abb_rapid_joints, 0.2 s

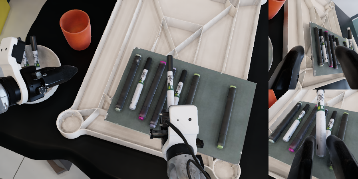R joints -40 -32 49 -13 62 33 -31, 334 28 112, 71 53 -47, 57 -82 -6, 13. L joints 2 30 45 -19 -93 72 17, 277 248 158, 86 -27 -44, 10 -75 65, 41. Camera 92 -40 733, 36 23 -90, 54 -84 0
T_ROB_R: MoveAbsJ [-39.7,-32.2,49.2,-12.8,62.1,32.8,-30.7], vmax, fine, tool0;
T_ROB_R: g_MoveTo 13.0;
T_ROB_L: MoveAbsJ [2.4,29.8,44.5,-18.7,-93.2,71.7,17.1], vmax, fine, tool0;
T_ROB_L: g_MoveTo 41.3;

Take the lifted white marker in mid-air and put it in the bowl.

T_ROB_R: MoveAbsJ [-37.0,-31.1,55.6,-11.6,47.5,18.4,-18.8], vmax, fine, tool0;
T_ROB_R: g_MoveTo 0.0;
T_ROB_L: MoveAbsJ [2.6,20.6,38.6,-22.5,-83.9,68.4,0.1], vmax, fine, tool0;
T_ROB_L: g_MoveTo 42.4;
